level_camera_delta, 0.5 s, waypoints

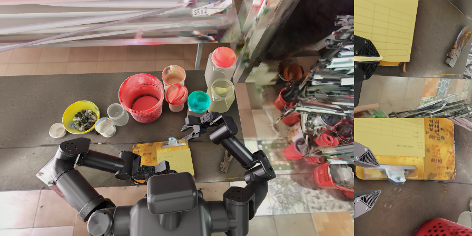R 52 1101 351, -57 82 -9, -15 0 99, 40. L 8 1175 122, 72 69 0, 16 -17 -97, 8. Camera 1208, 1 92 38, 100 -1 0

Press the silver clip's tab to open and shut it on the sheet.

R465512498500500500460 L500501499500500500492
